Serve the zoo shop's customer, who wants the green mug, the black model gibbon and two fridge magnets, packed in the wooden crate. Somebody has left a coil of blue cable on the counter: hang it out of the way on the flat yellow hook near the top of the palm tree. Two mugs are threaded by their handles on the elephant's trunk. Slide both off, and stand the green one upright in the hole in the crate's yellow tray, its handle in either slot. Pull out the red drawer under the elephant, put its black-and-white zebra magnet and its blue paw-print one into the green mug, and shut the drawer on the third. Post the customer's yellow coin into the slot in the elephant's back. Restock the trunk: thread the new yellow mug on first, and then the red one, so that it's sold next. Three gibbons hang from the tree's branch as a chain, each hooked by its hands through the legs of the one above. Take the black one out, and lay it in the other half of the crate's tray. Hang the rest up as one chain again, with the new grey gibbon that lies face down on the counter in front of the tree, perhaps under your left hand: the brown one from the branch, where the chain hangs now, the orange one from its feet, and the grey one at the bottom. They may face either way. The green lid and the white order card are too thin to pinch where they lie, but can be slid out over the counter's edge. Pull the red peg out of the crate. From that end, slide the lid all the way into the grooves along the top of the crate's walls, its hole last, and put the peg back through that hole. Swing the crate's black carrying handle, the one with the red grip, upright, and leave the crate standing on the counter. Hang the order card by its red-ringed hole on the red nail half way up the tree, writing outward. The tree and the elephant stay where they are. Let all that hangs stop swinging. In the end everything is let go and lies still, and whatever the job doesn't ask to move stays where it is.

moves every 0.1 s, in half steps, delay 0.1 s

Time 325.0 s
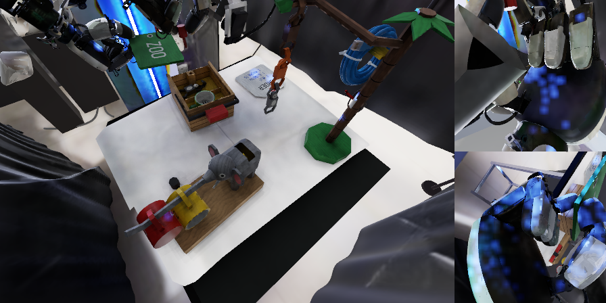C560 R445580380599492513493401491006 L479558352495575565401506485013

R521514525507496495498
R520512518502496496498
R520514514
R523514513500498496498
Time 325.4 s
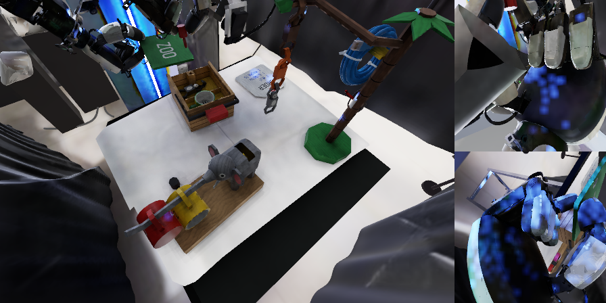C560 R448583383598489516491401490006 L479558352495575565401506485013

R519510512503498494498
R515510510502496496498
R513510510
R515508508500498496498
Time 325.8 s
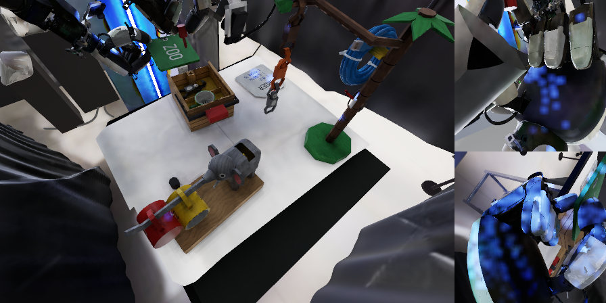C560 R451586384598487518489401490006 L479558352495575565401506485013

R515508510500498496498
R511506509
R507502507
R504500504
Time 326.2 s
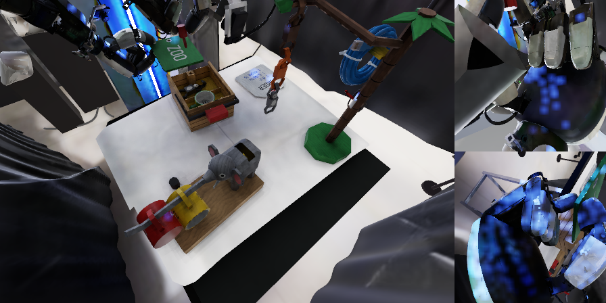C560 R453587385597486518488401490006 L479558352495575565401506485013

hold
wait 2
R505500493
R508500483
R506500485
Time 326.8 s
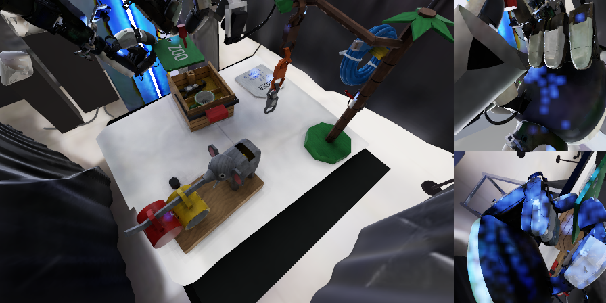C560 R454587385597485518487401489006 L479558352495575565401506485013

R506502483
R508500483
R508500483
R506500483
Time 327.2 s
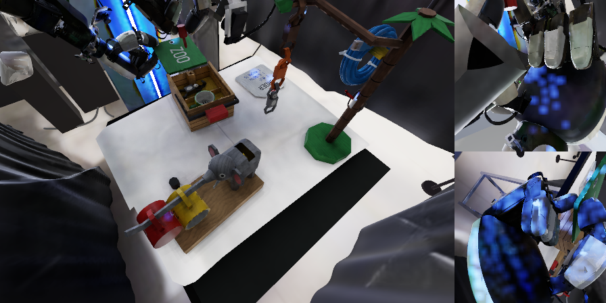C560 R456587382597485519487401489006 L479558352495575565401506485013

R506502483
R506502483
R506500487
R503500492
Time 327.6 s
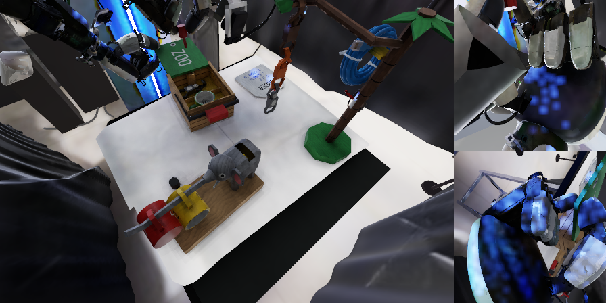C560 R457587380597485519487401489006 L479558352495575565401506485013

R500500496
hold
hold
R505500489500500500508
R510500479
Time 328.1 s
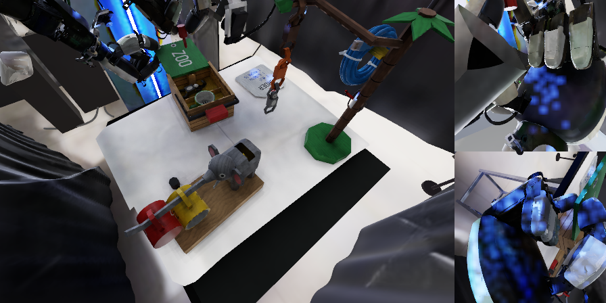C560 R457587379597485519487401489006 L479558352495575565401506485013

R510500479
R508500481
R508500485
R508500483
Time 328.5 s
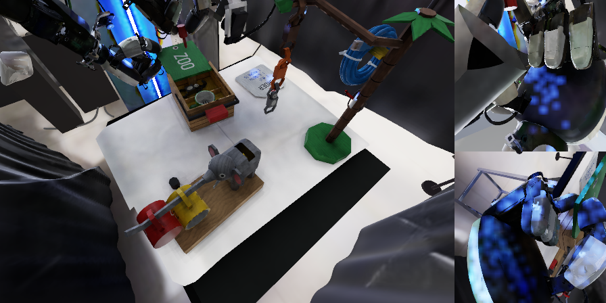C560 R459587376597485519487401489006 L479558352495575565401506485013

R506500483
R506500483
R506500487
R503500490
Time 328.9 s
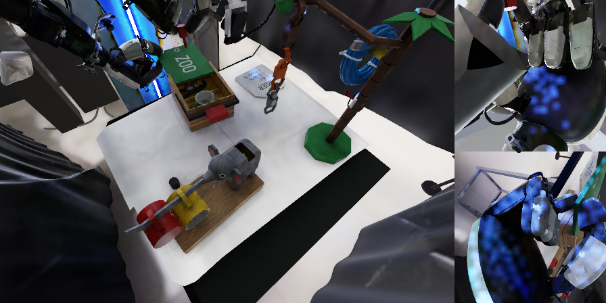C560 R460587373597485519487401489006 L479558352495575565401506485013

R502500496
hold
hold
hold
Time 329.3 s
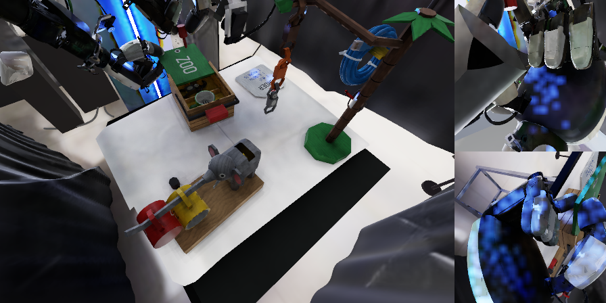C560 R460587373597485518487401489006 L479558352495575565401506485013

hold
R505502494498500498500
R511502491
R514502482
R512500479
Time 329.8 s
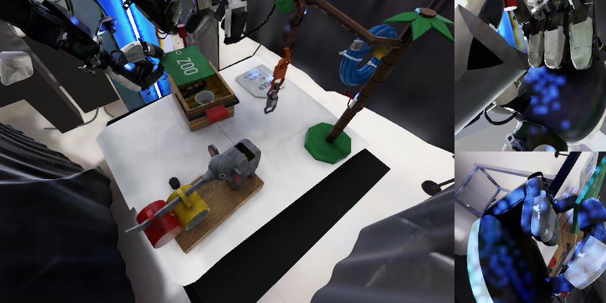C560 R461587371597485518486401490006 L479558352495575565401506485013

R510500479498502500500
R506500485
R506500485
R506500485
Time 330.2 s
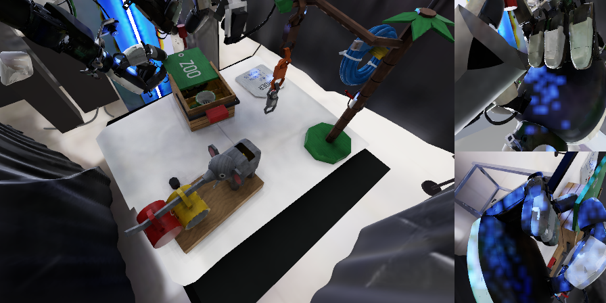C560 R463587368597485518486401490006 L479558352495575565401506485013

R508500483
R508500481
R506500485
R503500490
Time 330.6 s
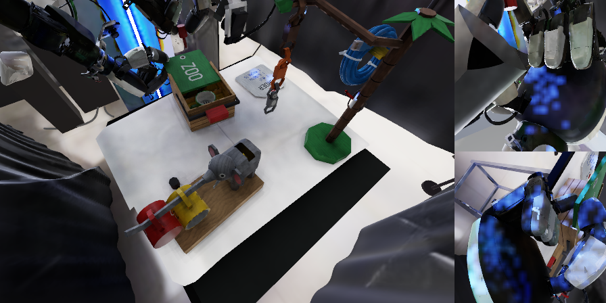C560 R464587366597485518486401490006 L479558352495575565401506485013

R500500496
hold
hold
R500500498500500500526
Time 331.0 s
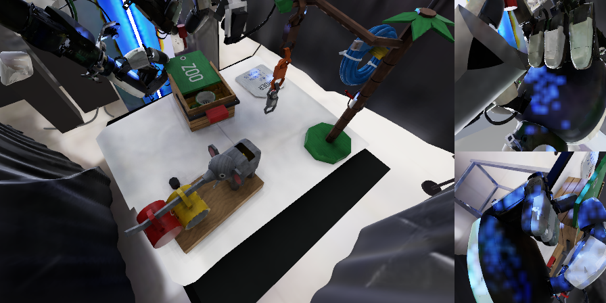C560 R465587365597485518486401490006 L479558352495575565401506485013

R500500498500500500526
R500500498500500500519
R500500500500500500512
R500500500500500500508
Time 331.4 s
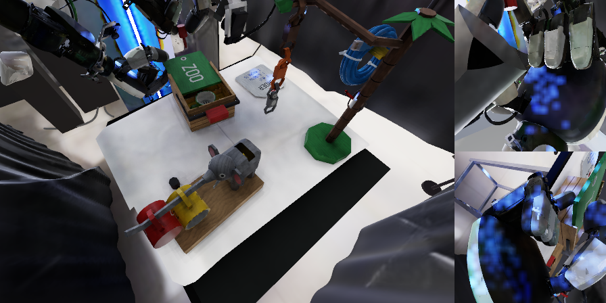C560 R465587365597485518486401491020 L479558352495575565401506485013

R500500500500500500506
R500500500500500500506
R500500500500500500505
R500500500500500500505
R489500525500500500505
R476500548502500500505
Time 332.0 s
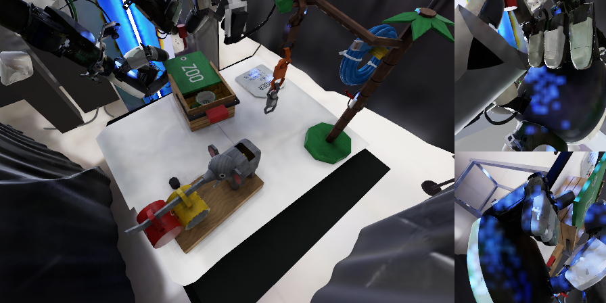C560 R465587364597484517486401493022 L479558352495575565401506485013

R484500552501502506505
R498496548501504510500
R521492529496514520476
R531492526491516527476
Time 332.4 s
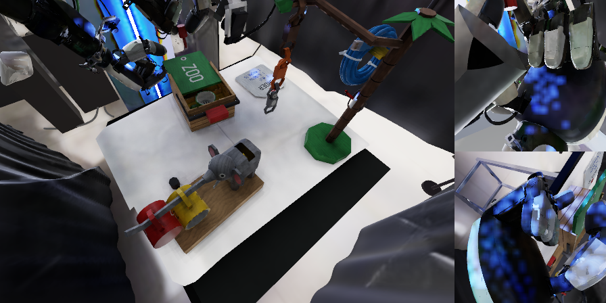C560 R462588372598491517492400495019 L479558352495575565401506485013

R538490522493522527485
R537488526495522526500
R531490514498526514500
R525490497502534504500
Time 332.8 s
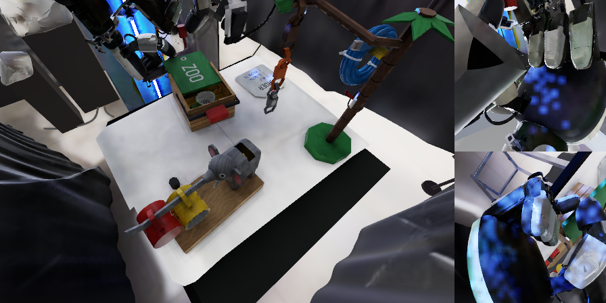C560 R469587373600509501509400501000 L479558352495575565401506485013

R516498486500536500500
R514500483500536500500
R514502485500536500500
R516502484500538500500
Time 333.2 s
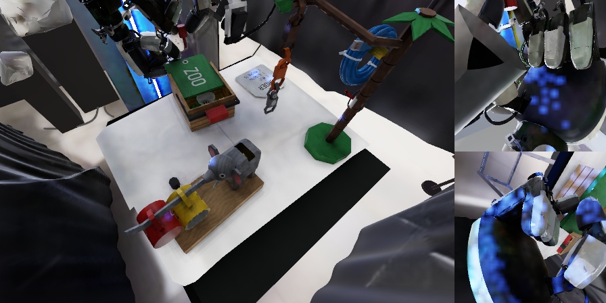C560 R472586368595510470509400497000 L479558352495575565401506485013

R516502484500538500500
R518500486500536500500
R513500495500520500500
R512500497500512500500
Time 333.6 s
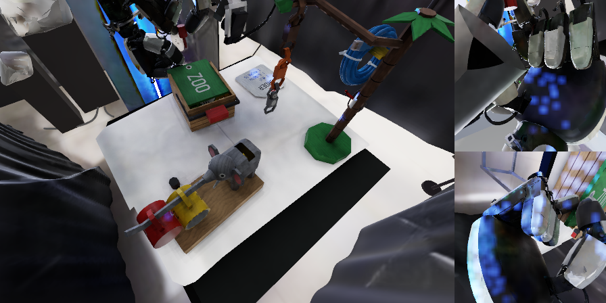C560 R474587364586510449509400495000 L479558352495575565401506485013

R509500493502514500500
R510500487500514500500
R509498493500510500500
R509500493
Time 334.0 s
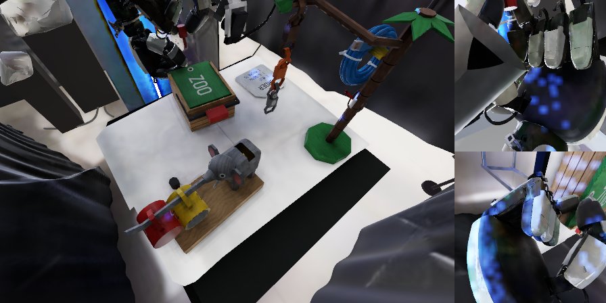C560 R475587362581510442509401494000 L479558352495575565401506485013

R509500491
R508500487
R505500489
R503500492
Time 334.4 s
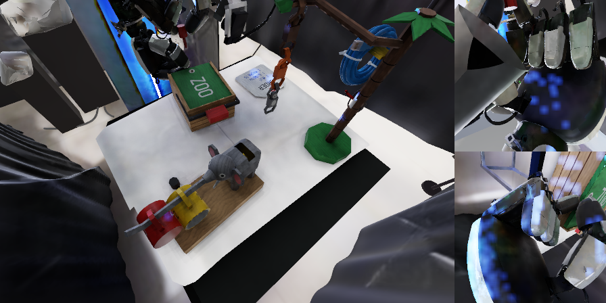C560 R477587360580511441509401493000 L479558352495575565401506485013

R500500496
R500500496
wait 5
R488500515504492498500
R478502532510484499500
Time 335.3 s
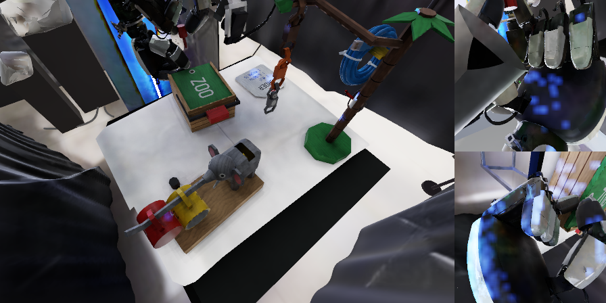C560 R477587360580511441508401493000 L479558352495575565401506485013

R470502531517478496540
R471502523523474495540
R470498503523474489540
R467494488524476487540
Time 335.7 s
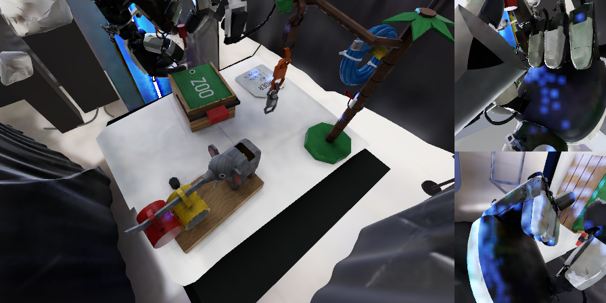C560 R473587366589512457506402484023 L479558352495575565401506485013

R462494480522478484540
R463494472520482482533
R469496472518482484522 L503528510502506504491
R473500471514482487514 L504554521503510506491
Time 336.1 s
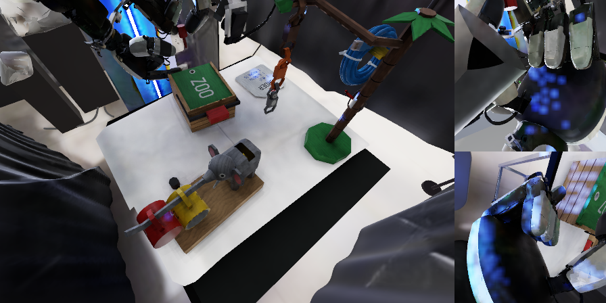C560 R468585363597505475497405468061 L479559352495576565401505487013

R478500477513484489509 L507564529507510507491
R485502486511484493507 L505552523505508507491
R491502493508484497506 L502540518503506506491
R495502493508488499505 L500532514504504504491
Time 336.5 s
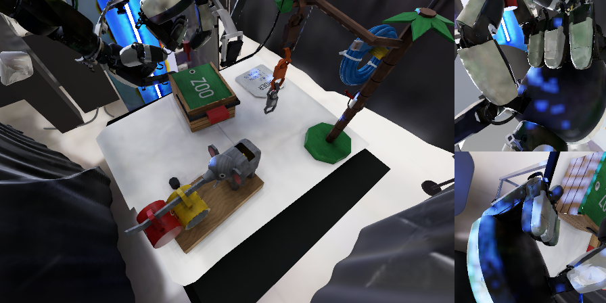C560 R465585360599501484494408461065 L480569357497575567400502494013

R494502495508492499505 L501526512504504504491
R496502498508494499500 L501520508
R498500500506494499500 L499516506502504502491
R498500500504494500500 L497514506
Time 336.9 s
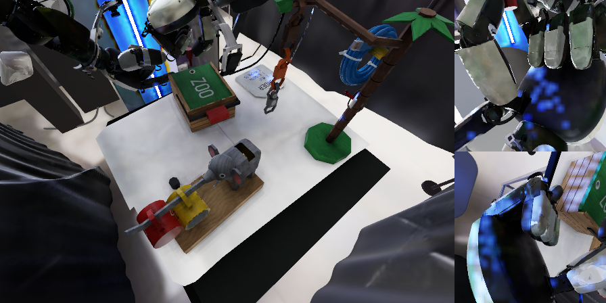C560 R465585359599500489495410457066 L480574359497574568400499496013

R498500502504494500500 L498512504502502502491
R502502500510484501500 L498508502
R508504499516474502500
R506504499508474501500
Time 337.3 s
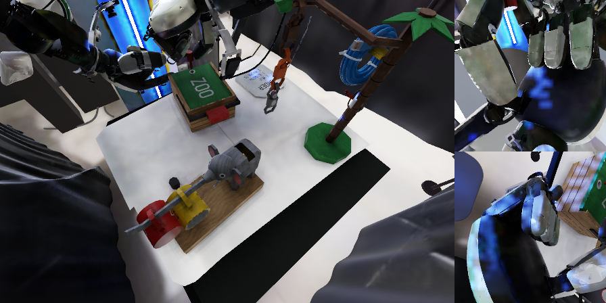C560 R465585358600501495499413451066 L480576360497573568400499497013

R504504498504488500500
R501502508
R499500512
R499500510
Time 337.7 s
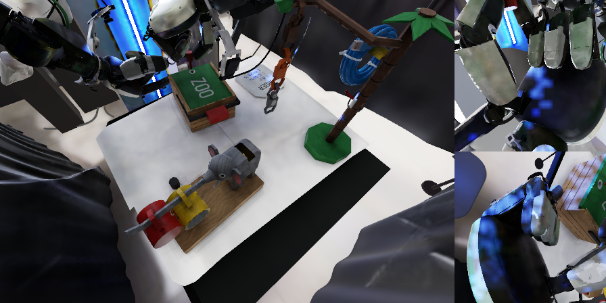C560 R466586356600501503503413451066 L480576359497573568400498497013

R499500508
R499500506
R499500506
hold
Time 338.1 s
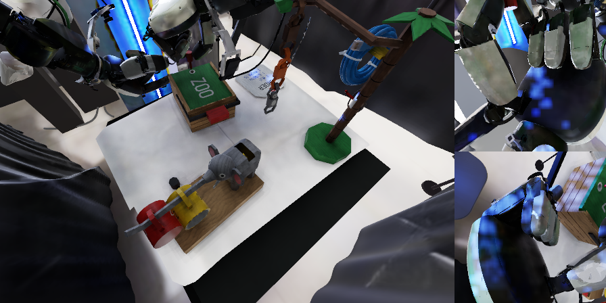C560 R466586357600501504503414450066 L480576359497573568400498497013

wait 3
L502502498510500501491
L502506496520500500491
L501506494514500500491
L498504496
L498506498
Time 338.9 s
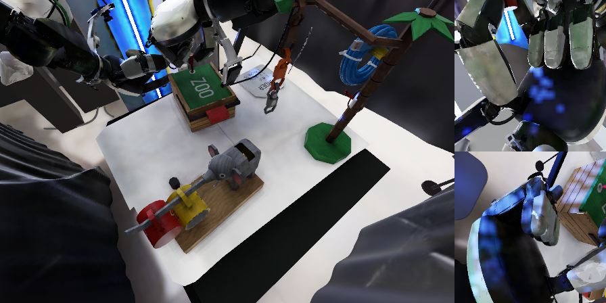C560 R466586357600501504503414450066 L480577359497567574400498497013

L498512498
L500518498
L500518498
L500512500
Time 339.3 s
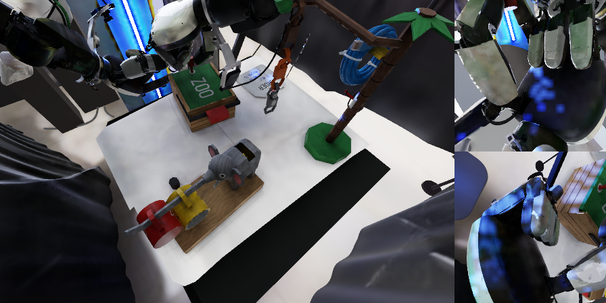C560 R466586357600501504503414450066 L480579359497567574400498498013

L498510500
L498512498
L500516498
L500512498
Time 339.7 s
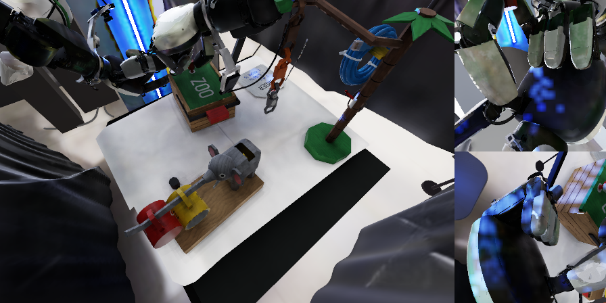C560 R466586357600501504503414450066 L480582359497567574400498498013

L500506500
hold
hold
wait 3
R484496500486494500486 L500500500498500500521
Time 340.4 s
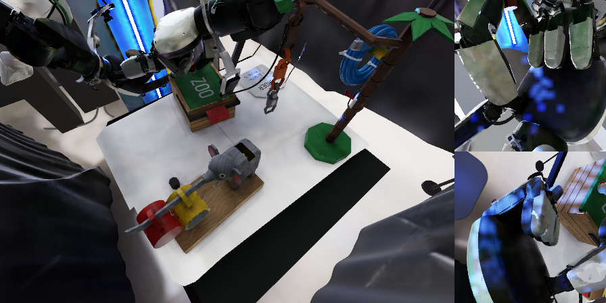C560 R466586357600501504503414450066 L480583359497567574400498498013

R466492502472486501486 L500500500498500500521
R464484496464480500490 L500500500498500500516
R473478487462480500500 L500500500500500500510
R487474476462478498500 L502476500498494500507
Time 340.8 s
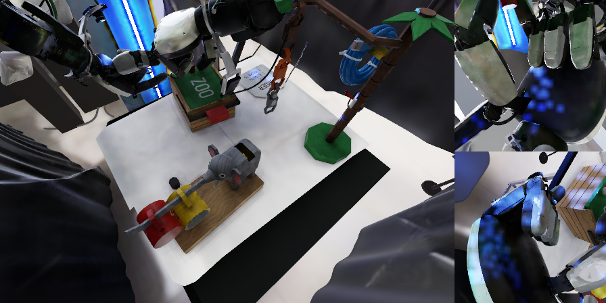C560 R460585358599505512509407465057 L480583358497567574400498497022

R493472473462474498500 L502450504494488499506
R501474460462476500500 L505458509490474501523
R507474453464478500500 L508482515486464500523
R516474449466476500500 L518498518488460501518
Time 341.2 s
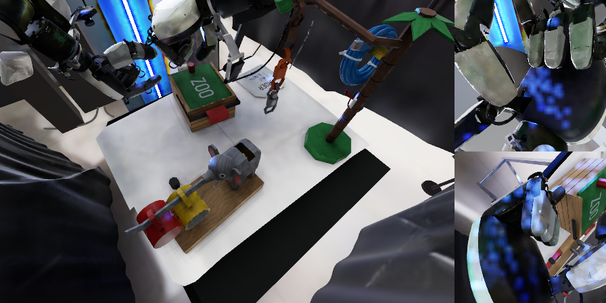C560 R459580353596509527512401490057 L480577359488570570401497486032

R522474450466476500500 L520496516490458501511
R529474445466476500500 L521492510492456503507
R532476445468476500500 L521494510492456503505
R539478444470476499500 L525494509494456503505
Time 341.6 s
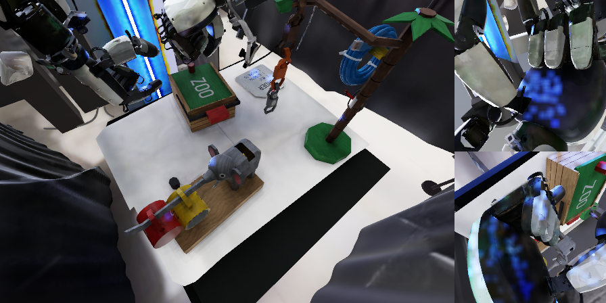C560 R463576344590517541512402515057 L483576360469575558409494460042

R544480447470476499500 L527494509496456504500
R548482449470476499500 L532496506498456502500
R550484451470474499500 L534498506498456500500
R553488456472472499500 L538500504500456500500
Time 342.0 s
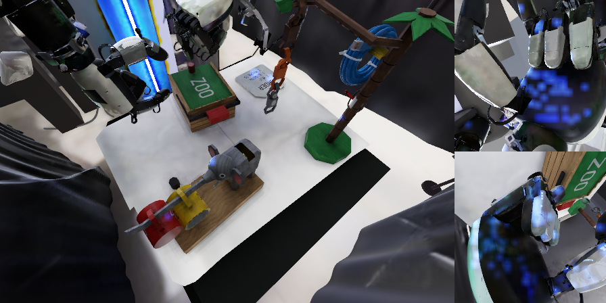C560 R470573335581527552507407537057 L487576361453577544424490436043

R555492458472472499500 L540502507502456500500
R558496464472472497500 L546506505502454498500
R560498469474472497500 L548510506504454498500
R561504475474470497500 L552514506508456501500
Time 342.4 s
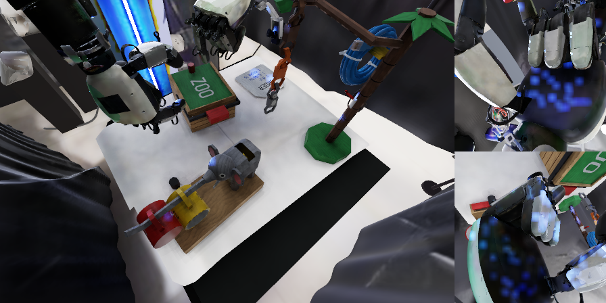C560 R479572327570537561497416555057 L495577360443578528445490417043

R561508479474470495500 L554516506510456501500
R558516489474470495500 L556518504510456499500
R553524496474470497500 L556520504510456499500
R550532506476470497500 L556524502510458499500
